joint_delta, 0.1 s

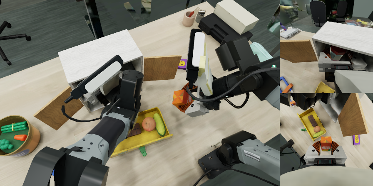R joints -6 54 47 -61 -28 -51, 212 -183 145, 36 44 -82, 77 -64 0, 49. L joints -44 107 58 14 -56 -31, 430 45 135, 91 27 -31, 29 -96 1, 63. Camera 66 58 659, 41 -21 -89, -46 -89 0

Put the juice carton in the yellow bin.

R500500500500500500494 L502501500491497497485
